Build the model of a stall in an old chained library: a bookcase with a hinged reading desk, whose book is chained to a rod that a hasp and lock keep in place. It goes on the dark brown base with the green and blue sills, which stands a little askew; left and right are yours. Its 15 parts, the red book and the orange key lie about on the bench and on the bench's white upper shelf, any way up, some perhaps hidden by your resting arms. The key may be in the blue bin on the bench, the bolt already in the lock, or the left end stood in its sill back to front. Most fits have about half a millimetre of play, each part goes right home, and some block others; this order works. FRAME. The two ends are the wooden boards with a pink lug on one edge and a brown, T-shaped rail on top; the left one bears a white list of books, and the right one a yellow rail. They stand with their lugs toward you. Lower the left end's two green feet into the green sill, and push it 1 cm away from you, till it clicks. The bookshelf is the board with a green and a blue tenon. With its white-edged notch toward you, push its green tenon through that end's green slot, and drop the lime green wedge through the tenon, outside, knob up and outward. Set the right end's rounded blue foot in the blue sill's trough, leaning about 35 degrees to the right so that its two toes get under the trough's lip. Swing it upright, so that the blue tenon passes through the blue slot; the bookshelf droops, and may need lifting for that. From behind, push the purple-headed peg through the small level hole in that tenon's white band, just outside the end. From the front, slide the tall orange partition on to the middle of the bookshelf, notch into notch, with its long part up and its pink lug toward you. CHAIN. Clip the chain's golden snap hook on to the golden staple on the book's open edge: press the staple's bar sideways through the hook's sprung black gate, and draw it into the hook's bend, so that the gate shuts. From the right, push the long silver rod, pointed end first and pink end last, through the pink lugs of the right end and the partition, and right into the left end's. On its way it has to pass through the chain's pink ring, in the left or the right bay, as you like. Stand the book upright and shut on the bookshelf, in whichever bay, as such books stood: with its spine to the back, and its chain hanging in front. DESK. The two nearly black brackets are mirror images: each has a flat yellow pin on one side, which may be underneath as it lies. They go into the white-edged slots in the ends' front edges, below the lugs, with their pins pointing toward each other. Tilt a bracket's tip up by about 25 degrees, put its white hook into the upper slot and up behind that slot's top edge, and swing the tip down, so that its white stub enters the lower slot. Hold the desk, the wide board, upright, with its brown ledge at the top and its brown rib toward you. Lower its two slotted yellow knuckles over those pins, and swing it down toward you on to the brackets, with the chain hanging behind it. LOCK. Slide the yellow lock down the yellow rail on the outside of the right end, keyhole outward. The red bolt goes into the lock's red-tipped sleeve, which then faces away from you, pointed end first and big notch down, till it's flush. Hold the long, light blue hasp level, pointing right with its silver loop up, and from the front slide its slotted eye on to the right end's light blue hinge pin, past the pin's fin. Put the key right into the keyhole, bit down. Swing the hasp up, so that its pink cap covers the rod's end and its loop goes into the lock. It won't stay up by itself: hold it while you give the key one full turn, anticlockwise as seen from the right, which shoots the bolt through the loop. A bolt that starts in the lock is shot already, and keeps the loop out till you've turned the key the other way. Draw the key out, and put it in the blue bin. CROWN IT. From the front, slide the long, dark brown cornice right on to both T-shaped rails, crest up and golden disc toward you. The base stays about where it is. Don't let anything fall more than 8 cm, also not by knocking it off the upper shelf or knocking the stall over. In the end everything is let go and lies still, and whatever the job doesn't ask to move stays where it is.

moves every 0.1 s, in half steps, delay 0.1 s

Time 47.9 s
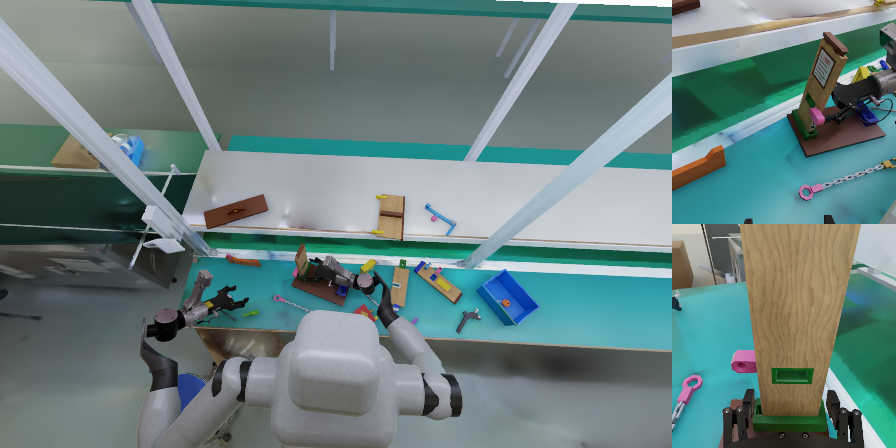C561 R471781358411527536537500593069e571752267 L413761325559562552575482437069e392719213

R510498499
R510498499
R508498499
R508498501
R508498501
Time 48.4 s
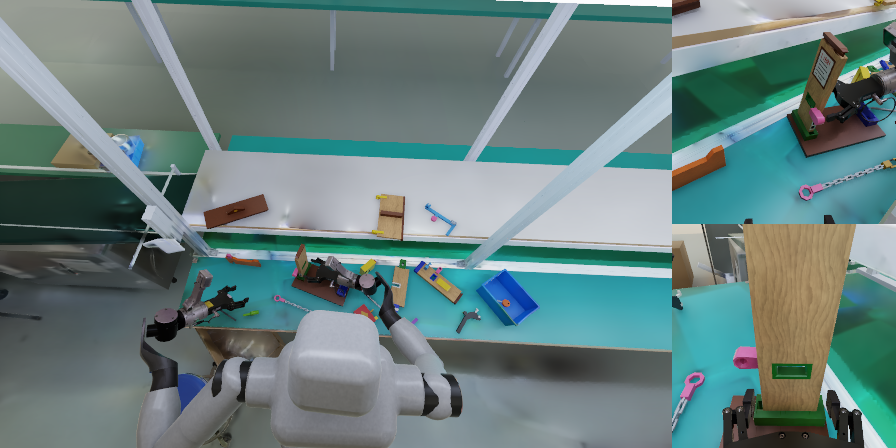C561 R472781358411527536537500593069e573752266 L413761325559562552575482437069e392719213

R508498501
R508498499
R508498499
R508498501
R508496501
